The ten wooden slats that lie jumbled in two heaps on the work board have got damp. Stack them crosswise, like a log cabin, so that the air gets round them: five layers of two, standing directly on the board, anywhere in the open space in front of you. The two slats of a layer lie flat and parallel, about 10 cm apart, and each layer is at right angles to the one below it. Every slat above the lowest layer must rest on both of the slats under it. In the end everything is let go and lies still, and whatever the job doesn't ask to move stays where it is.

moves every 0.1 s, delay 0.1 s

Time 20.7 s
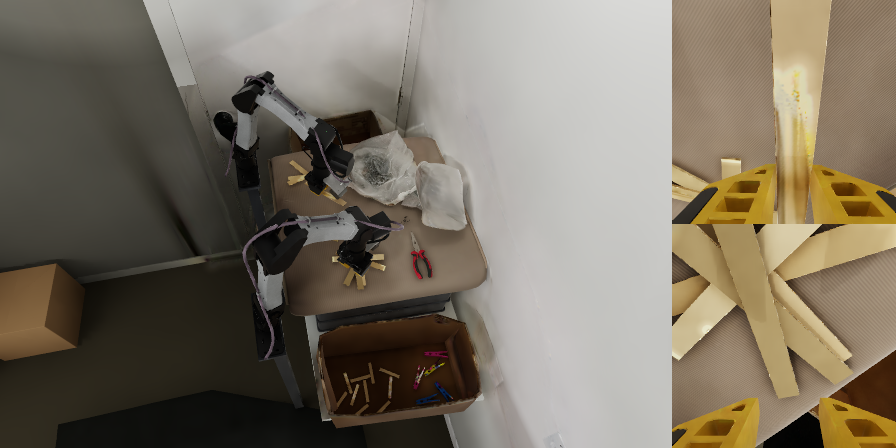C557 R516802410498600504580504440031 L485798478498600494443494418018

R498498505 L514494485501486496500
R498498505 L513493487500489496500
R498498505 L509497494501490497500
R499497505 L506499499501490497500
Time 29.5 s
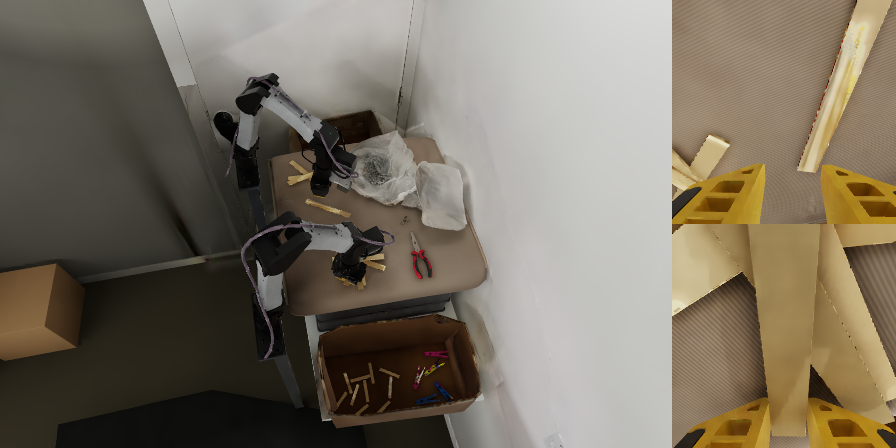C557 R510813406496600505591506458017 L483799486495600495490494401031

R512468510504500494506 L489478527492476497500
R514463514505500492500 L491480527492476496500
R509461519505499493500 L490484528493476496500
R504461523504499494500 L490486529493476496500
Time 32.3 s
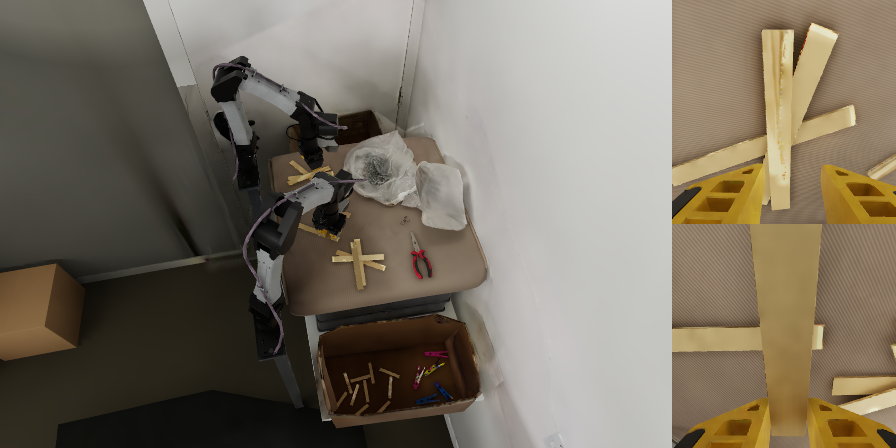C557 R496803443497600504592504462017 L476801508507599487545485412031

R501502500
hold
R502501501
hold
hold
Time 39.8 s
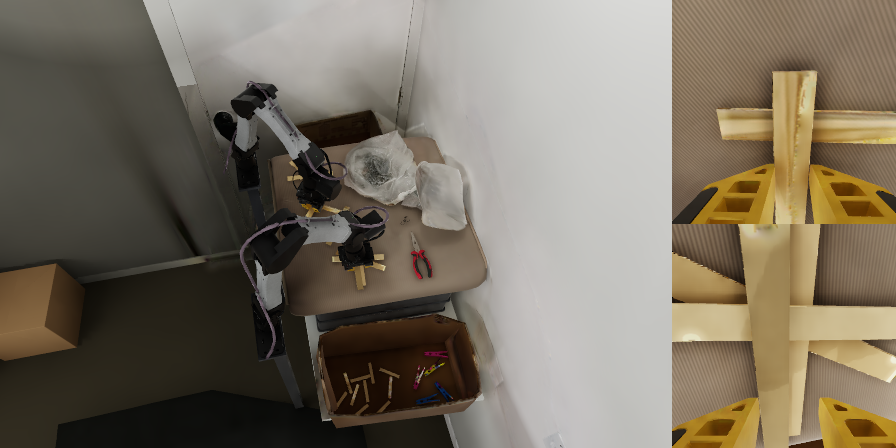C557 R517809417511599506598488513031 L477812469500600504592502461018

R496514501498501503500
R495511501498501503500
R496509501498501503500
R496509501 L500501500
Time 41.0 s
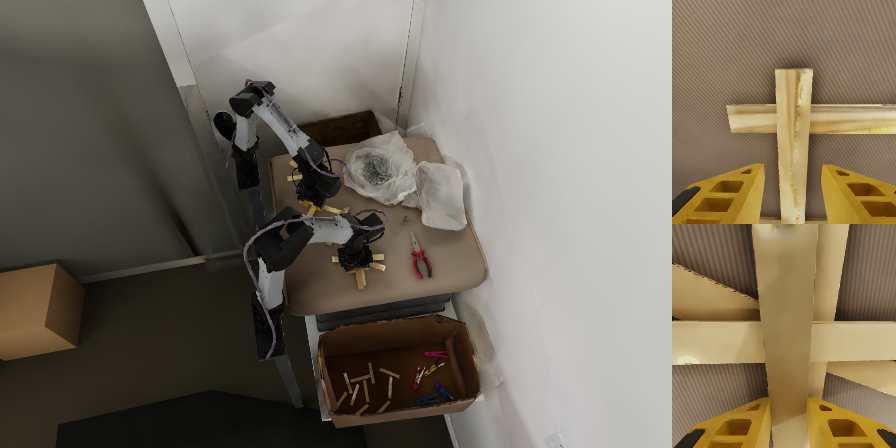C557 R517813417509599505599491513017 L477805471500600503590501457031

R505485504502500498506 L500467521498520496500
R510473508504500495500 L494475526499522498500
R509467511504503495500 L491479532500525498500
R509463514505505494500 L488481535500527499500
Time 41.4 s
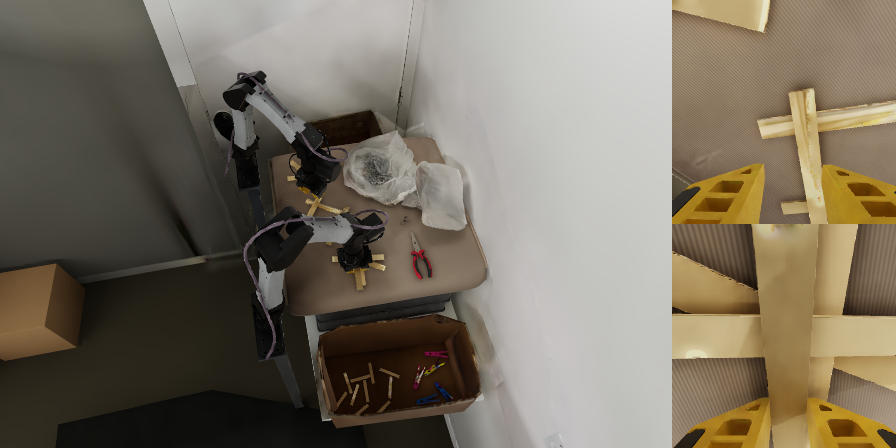C557 R516810417507600504599492511017 L475799481501600503580501439031

R503461518505512494500 L491481535499529498500
R497461520505517496500 L492482535499530497500
R493463524506522496500 L491486536499531497500
R492464526507526496500 L490488536500531498500
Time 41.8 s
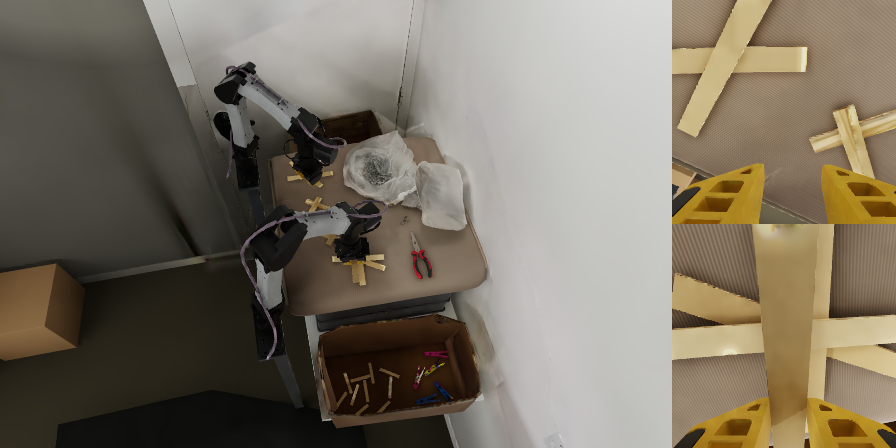C557 R512803422506600503600494497017 L472796493502600501561500421031

R489473526505528498500 L490491535500530498500
R488480526504529499500 L490494534500530498500
R485483528505529501500 L491497530500526498500
R482486530505528503500 L493498525500523498500
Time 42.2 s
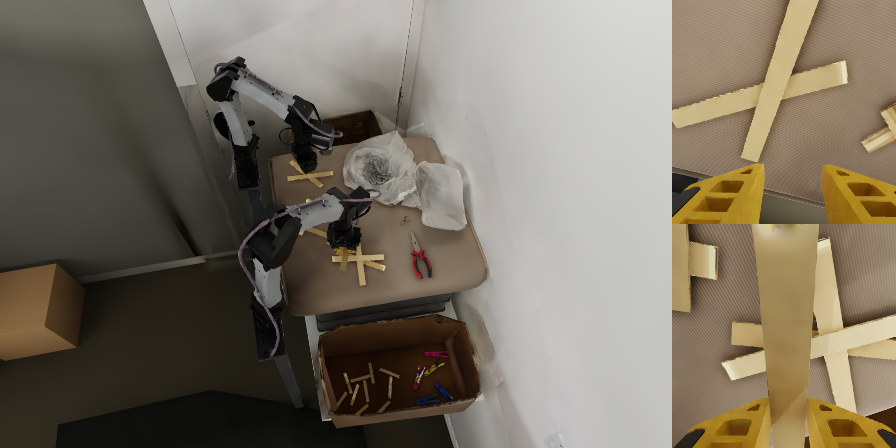C557 R506799429505600501596495473017 L469795505502600500540500408031

R481487530505529503500 L498502514500522497500
R482487531506529503500 L502506506500522496500
R482487530506530502500 L503509502500518498500
R481488530505530502500 L500511502500514501500
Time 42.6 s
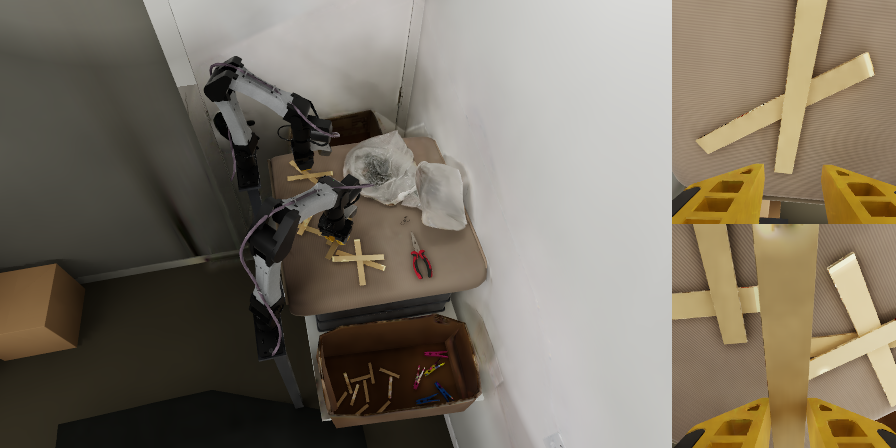C557 R500797436503600501586498449017 L468799507503600500522499402031

R480489530505530503500 L499510500500510502500
R480490530505530503500 L498507497500507501500
R479491530505530503500 L500502497500504499500
R478491531505530502500 L501499498
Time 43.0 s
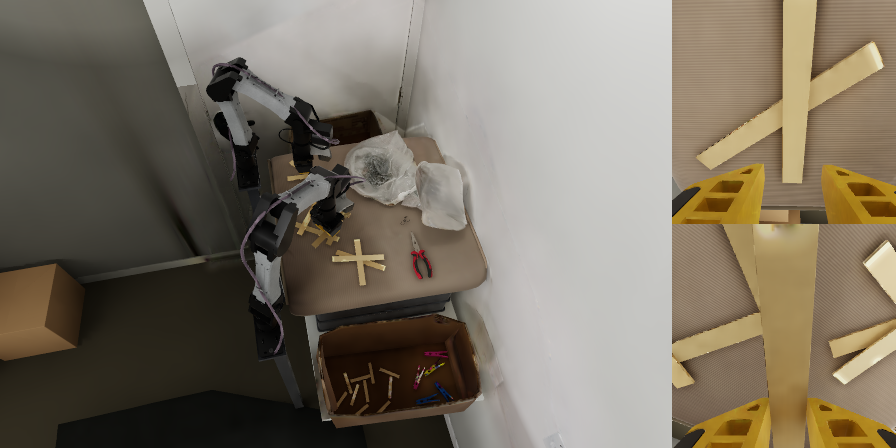C557 R494796443502600502569500428017 L468801508500600500516500401031

R478492531505529502500 L501498498
R479493530505529502500 L501498498
R486493522504522502500 L501498498
R490495521504519502500 L501498498
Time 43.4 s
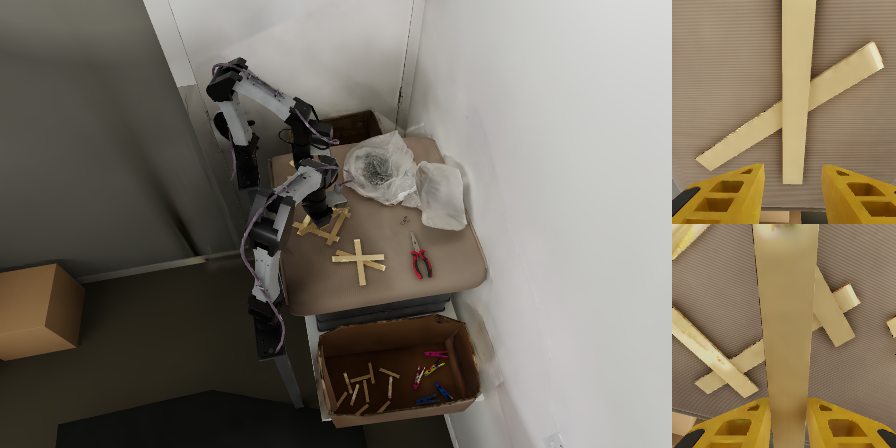C557 R487797449501600504552503414017 L468801507500600500516500401031

R492495522505516501500 L501498499
R494495520505512501500 L501498499
R497497511504512501500 L501498500
R502499507503511501500
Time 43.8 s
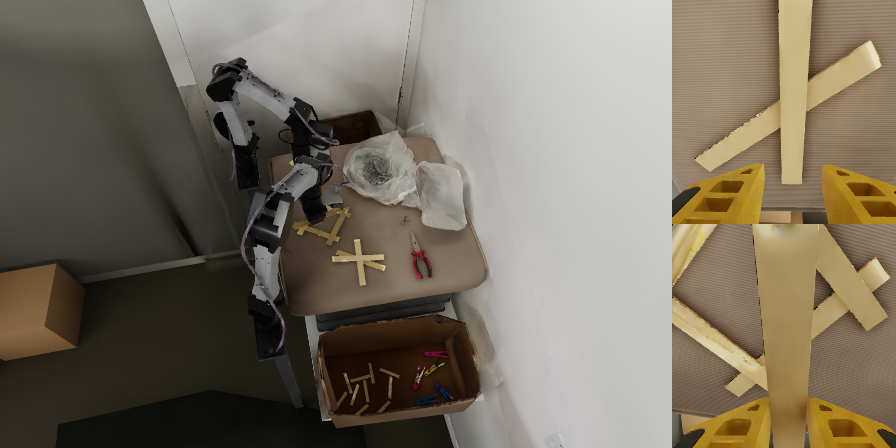C557 R485798451500600504540503408017 L468801507501600500515500401031

R503501503502510501500 L501498500
R502501501502507501500
R502504499501507501500
R502506496500507502500
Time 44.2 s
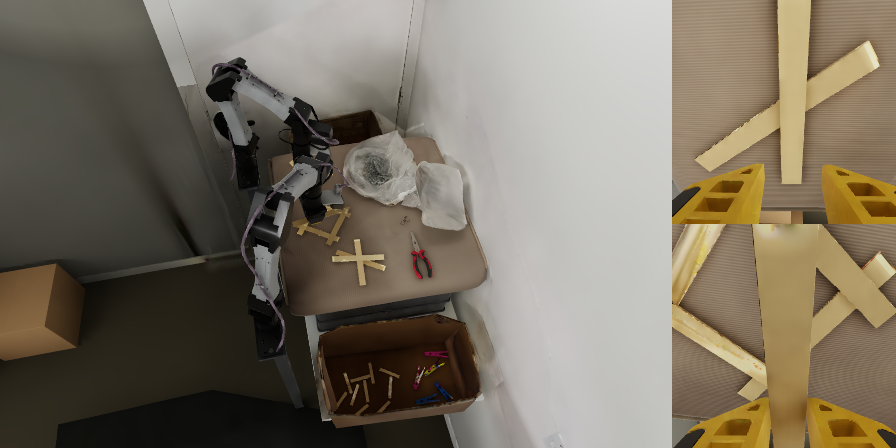C557 R485798452501600505533505406017 L468801507501600500515500401031

R503506495500508502500
R503507495500508502500
R503505496500506501500
R503502497500505501500
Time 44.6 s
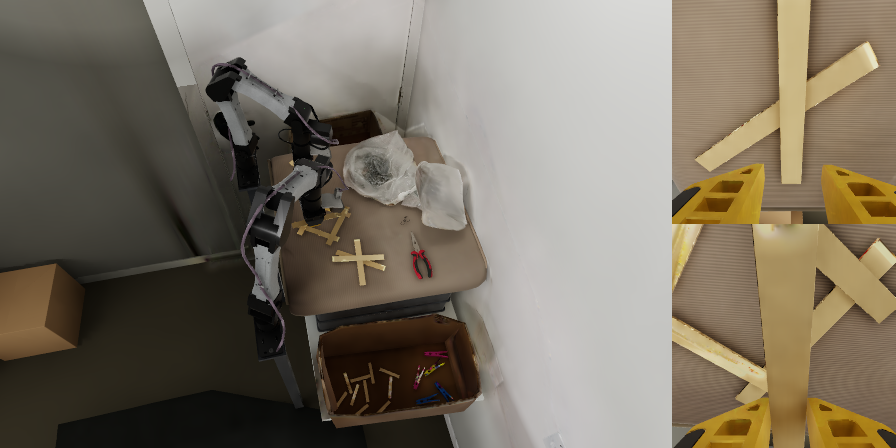C557 R484801450500600504527504404017 L468801507501600500515500401031

R504500498500503501500
R504500498
R504500498
R504500498
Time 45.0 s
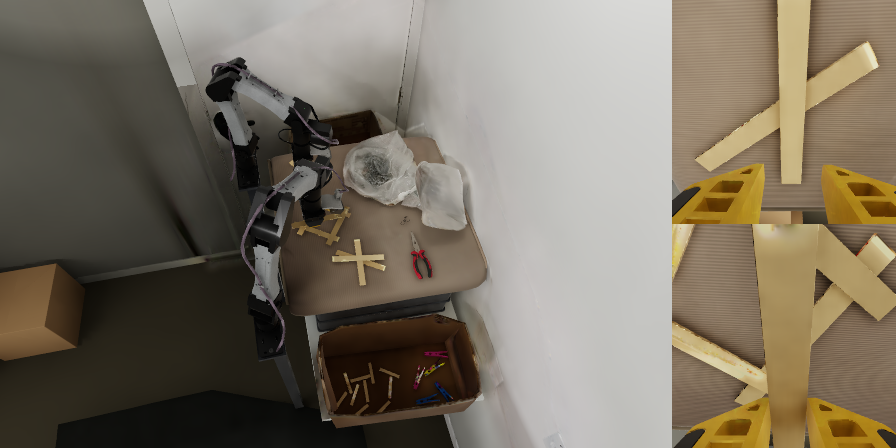C557 R484801450500600504526504403017 L468801507501600500515500401031

R503500499
hold
hold
hold
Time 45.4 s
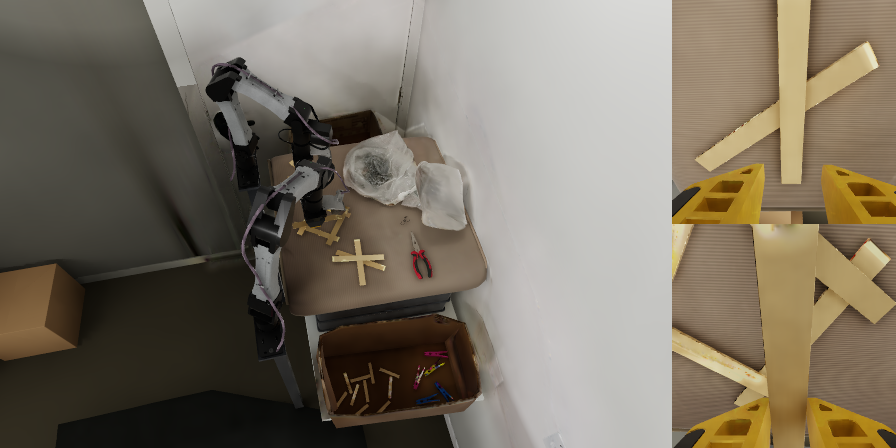C557 R485801450499600504525504403017 L468801507501600500515500401031

R500503500500503500500
R500506500501506500500
R500505500501506500500
R499505499499503498500
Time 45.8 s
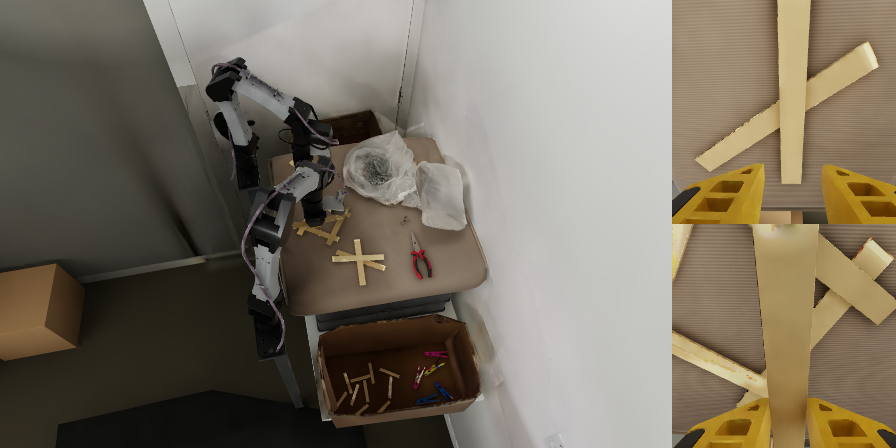C557 R485802450499600505521505402017 L468801507501600500515500401031

R499504500499500496500
R500503500499499496500
R501502498498499497500
R501501499499499497500
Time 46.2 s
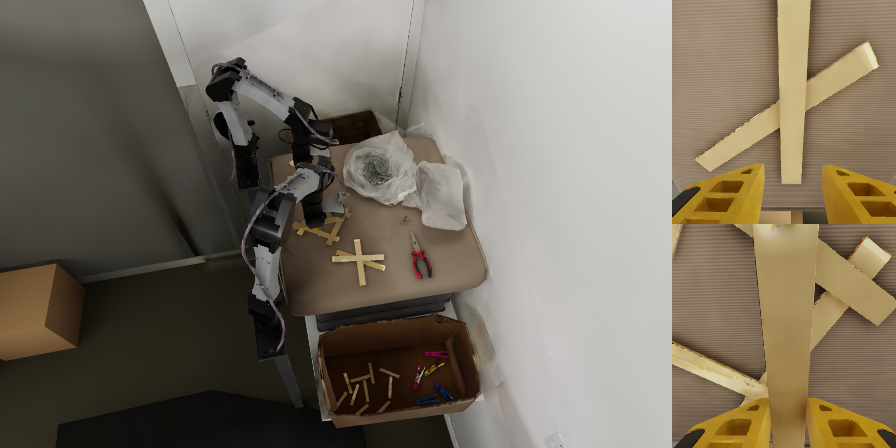C557 R486803449500600504520504402017 L468801507501600500515500401031

R500501500499499497500
R500501500499499497500
hold
hold
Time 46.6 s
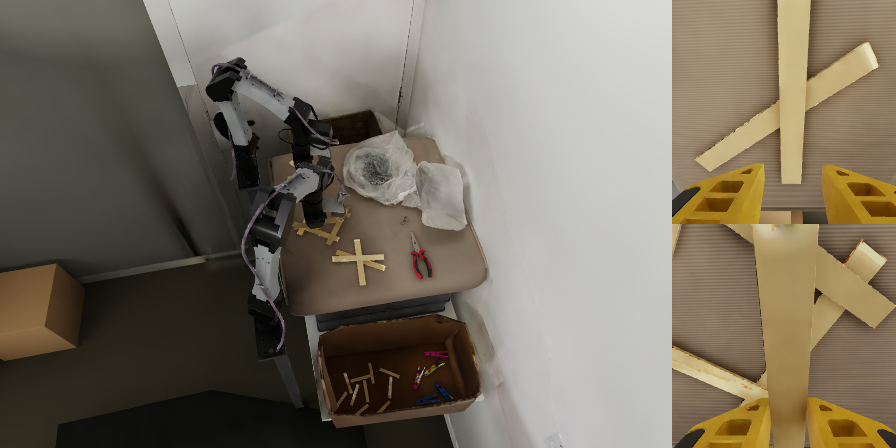C557 R486803449502600504520503402017 L468801507501600500515500401031

hold
hold
hold
hold
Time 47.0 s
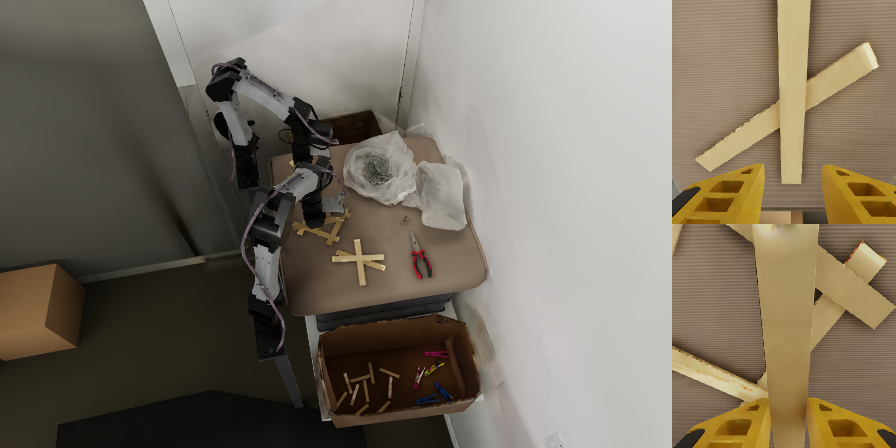C557 R486803449503600503520503402017 L468801507502600500515499401031

R500501500501506503500 L497501499499498498500
R501501500501513506500 L494502498499496496500
R500502500501519506500 L487511498499496498500
R499503501501523507500 L483519498500497501500
R500503501501525506500 L483527499501498505500
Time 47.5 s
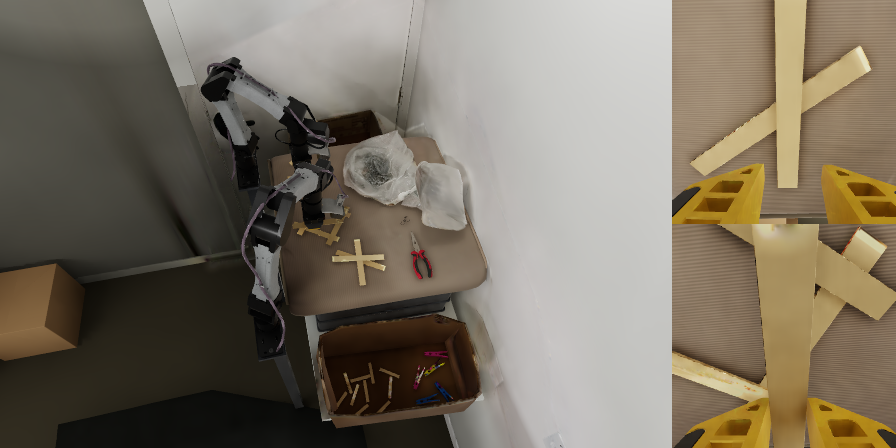C557 R485804449501600503505503400017 L466804506507600498516497401031

R501504500501526506500 L484530500501498507500
R501504500501527506500 L488527500501498506500
R501505499500527506500 L489525500501498506500
R500508500500528506500 L491519500501501505500
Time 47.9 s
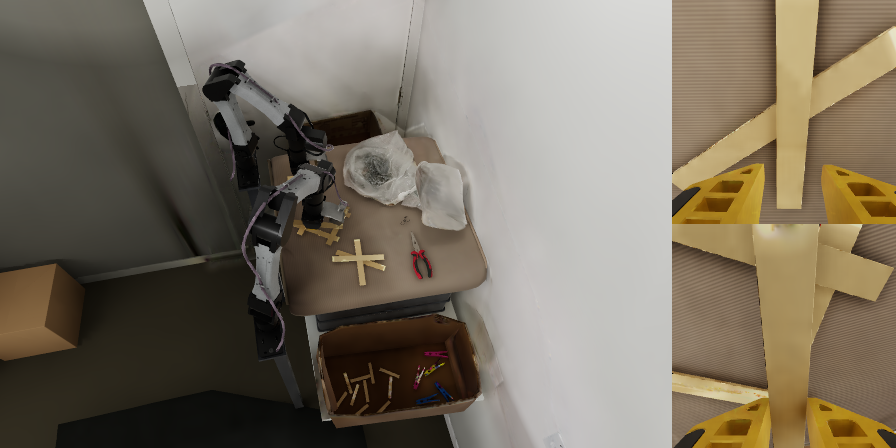C557 R485805448499600504484503401017 L465810506506600499517498402031

R500510500501528506500 L491516500501503505500
R500513499500521505500 L491512500501502505500
R500514498500514505500 L491510500501502504500
R500513499499507502500 L491508500501502504500
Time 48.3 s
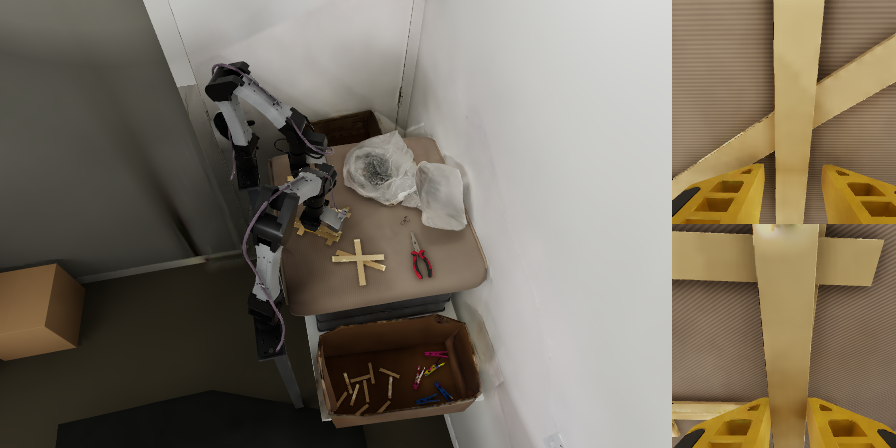C557 R484809448498600504463503407017 L465812506505600499516498401031

R500512498498502500500 L491508500501502504500
R501507498 L492507501501501504500
R503504497 L492508501501501504500
R502502498 L494506501501501503500
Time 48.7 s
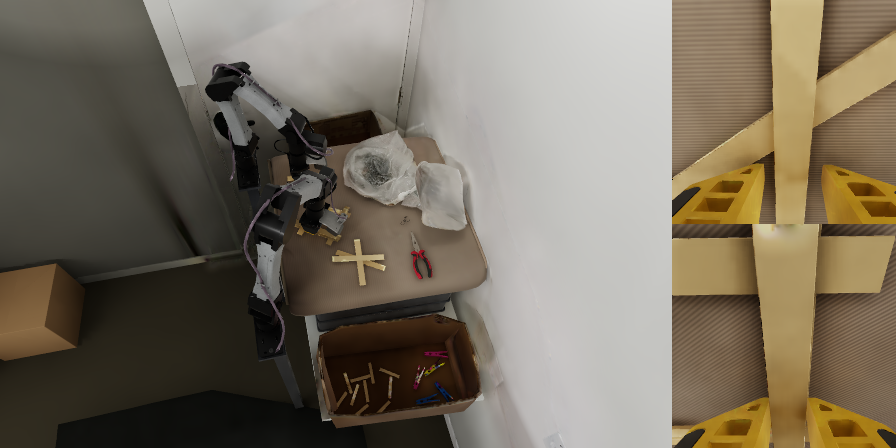C557 R484812447498600503462502408017 L464813506503600499516499401031

R502501499 L496504500
R502501499 L497501500500500502482
R502501499 L497498501500500502482
R502501499500501500514 L497498501500500501491
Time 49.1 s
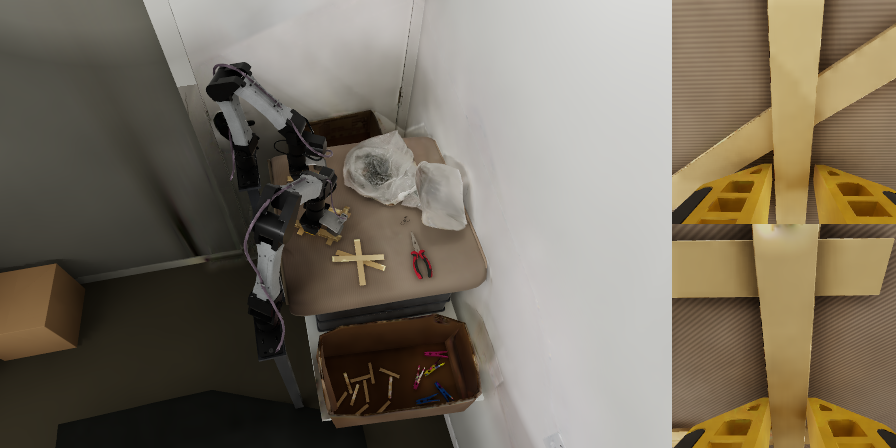C557 R484812447498600503462502408020 L464813506503600499515499401017

R502501500500501500514 L499498501
R504487505503501498509 L505488499499500498500
R506474511506500497500 L512477496498499495500
R510468508507499497500 L515470494498501494506
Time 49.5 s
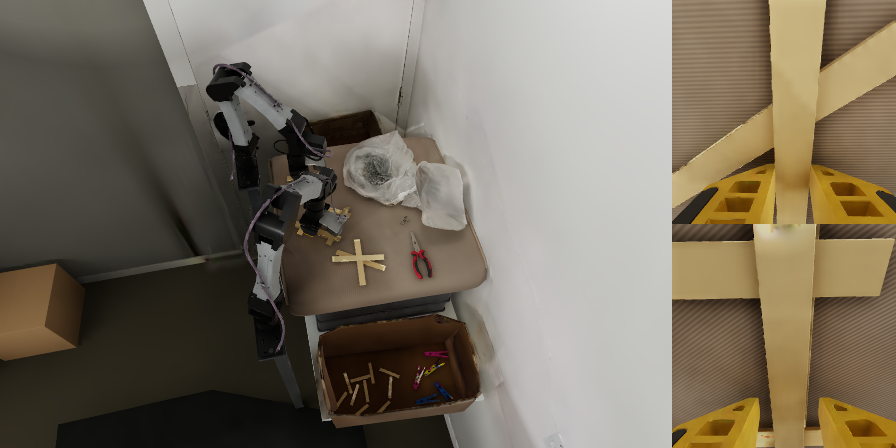C557 R484811447498600503462502408031 L462811507501600500514500401017

R516463507508497496500 L519466490498503492500
R519459503508495496500 L518468485498507495500
R521458501508493495500 L517471481499510498500
R524458496508491494500 L522472474499512498500
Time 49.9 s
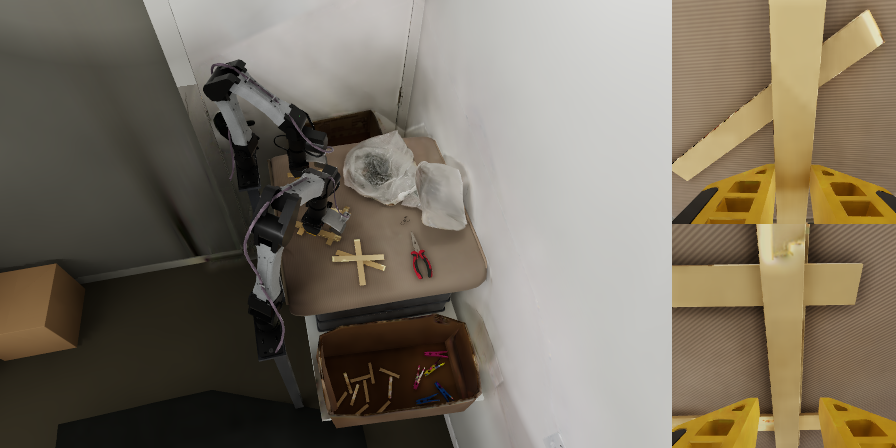C557 R488805445499600504464503407031 L466803502502600499506499400017

R527458492509489494500 L524473469499514498500
R531460488509488493500 L526476465499514498500
R533463487508486493500 L527478464499515497500
R529472480506485495500 L527483463499515498500
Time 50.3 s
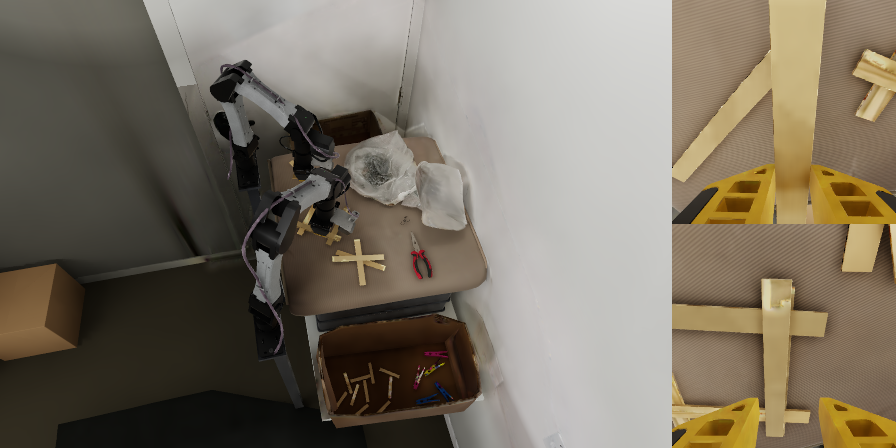C557 R496799439501600507470506405031 L472798493502600499492499400017

R526481475504485496500 L526485463499515498500
R524482477506484497500 L526489464499513498500
R520483478507484499500 L525491466499513498500
R521484479507484499500 L521495471499511498500
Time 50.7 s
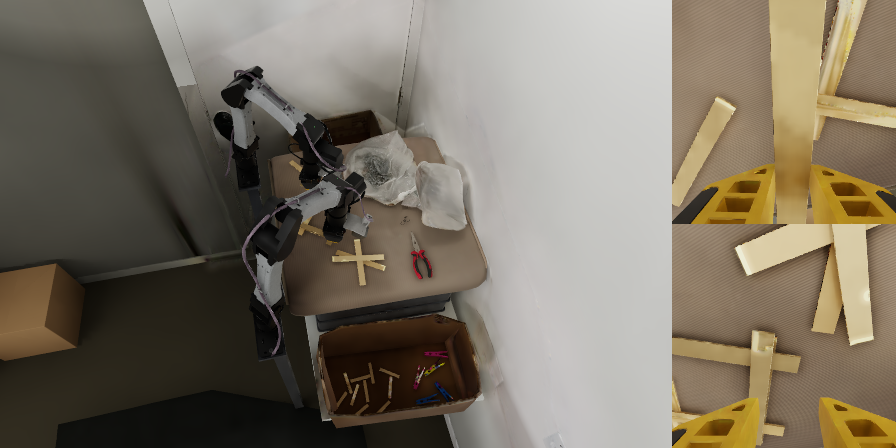C557 R505796432502600509480509402031 L479796482502600499476499403017

R522485480507484498500 L519497475499509498500
R523487482507485497500 L510506487499508499500
R523488486508485496500 L503513496500508500500
R515488493507488496500 L500511500500506500500
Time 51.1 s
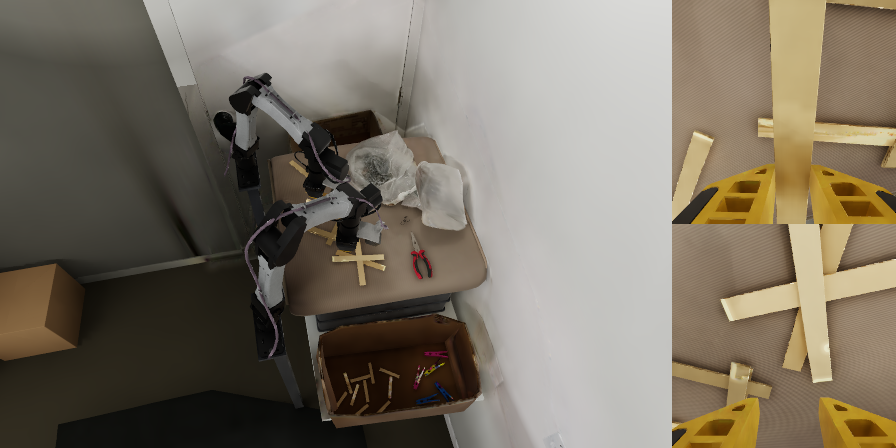C557 R514796424502599511490512401031 L483799476502600498467499406017

R511494496506490498500 L497511502501505502500
R508498497505491499500 L499508500500504501500
R508502496504493501500 L500507499500503500500
R504502498503494501500 L500504500
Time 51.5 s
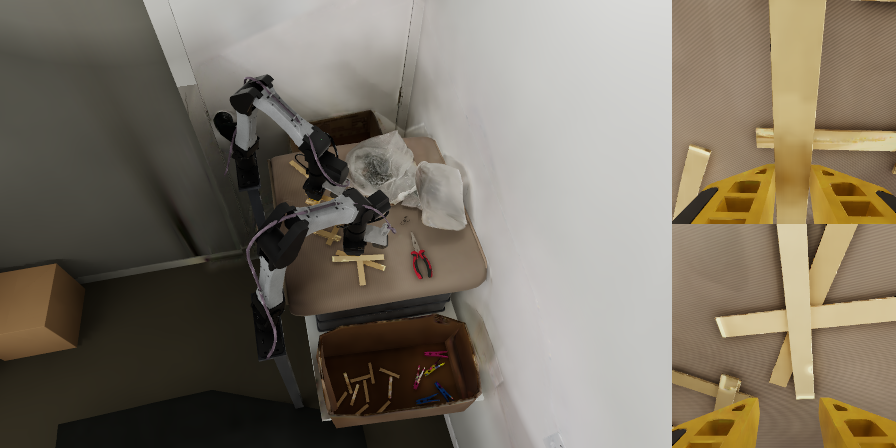C557 R518796422502599514497514401031 L482801477501600498463499407017

R501505501503494501500 L500504500
R499506503504493500500 L501504500
R498507502504493501500 L500504500
R498507502503494501500 L500503500
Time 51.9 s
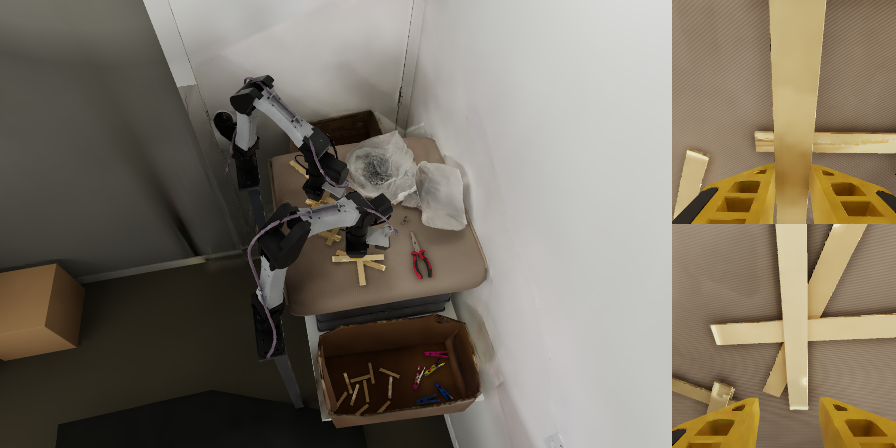C557 R518798422502599515502515401031 L482802477501600498462499408017

R498507502503494501500
R498507502501496500500
R497506502500498500500
R498503503
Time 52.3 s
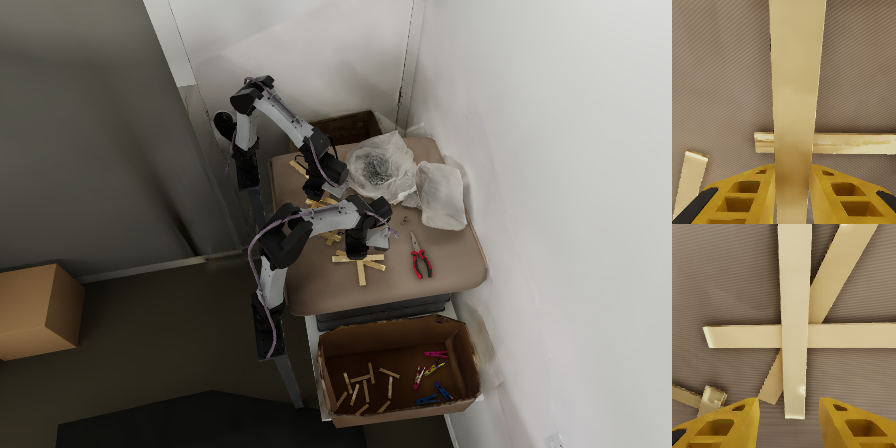C557 R518801422502599515504515401031 L482803477501600499462499408017

R498501502
R499500502
R499500502
R499499502
R499499502
R499499502
R499499502
R499499502
R499499502
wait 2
R496506501 L498507497499500503500
R493513501 L497515494498500505500
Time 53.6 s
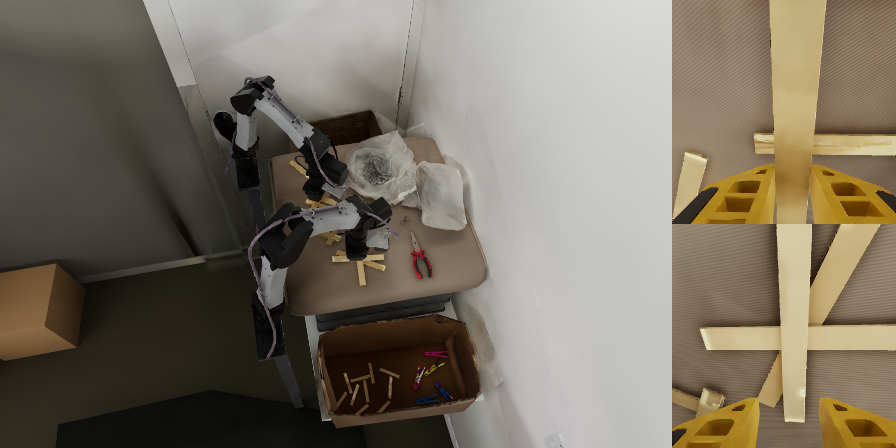C557 R519802422503599516505515401031 L482803477501600499462499408017

R491519500 L497520494498500505500
R493521499 L496519496498500503500
R495520499 L497515500499500502500
R497520498 L499512503501500500500
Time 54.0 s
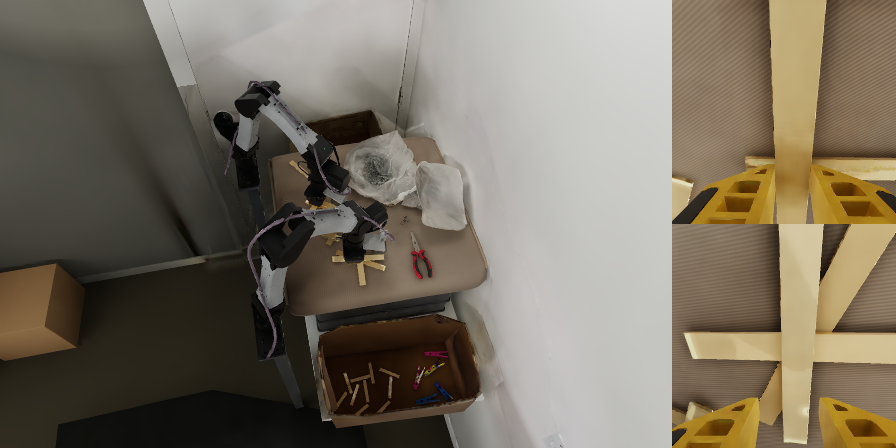C557 R517808422503599516506516401031 L482810476499600499462499408017

R497516499 L499507503
R498513499 L498504503
R498508499 L499501502
R499505499
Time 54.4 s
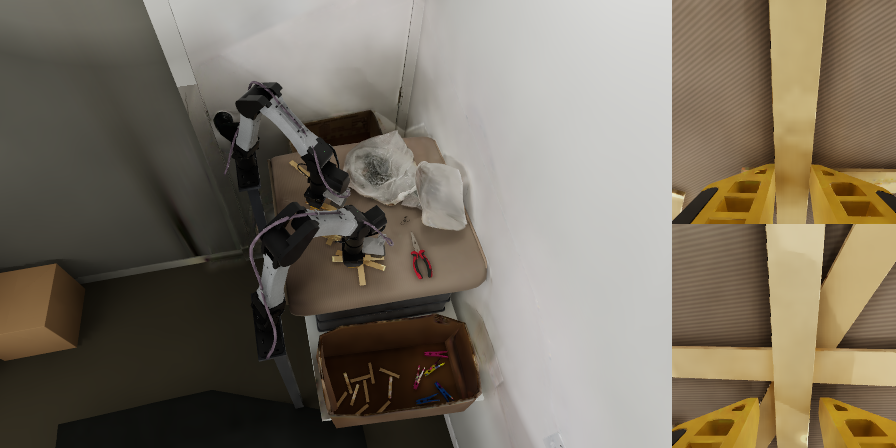C557 R516812422503599516506516401031 L482812477499600499462499408017

R499503499
R499502500
R499502500 L500501501500500500515
R499503500 L500501501500500500515
